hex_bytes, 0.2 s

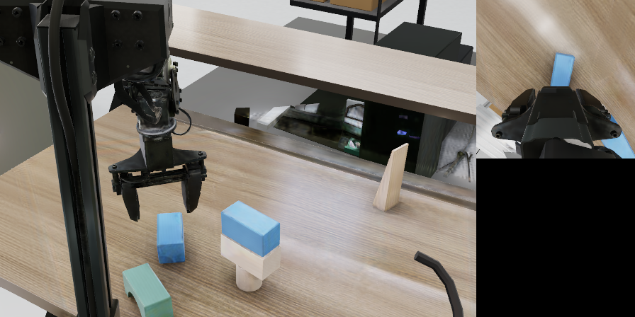R -84 420 595, 1 100 2, 96 -1 27, 51. Camera 502, 0 52 85, 100 0 0

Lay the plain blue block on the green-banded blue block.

8AB8488B88007E88A6013
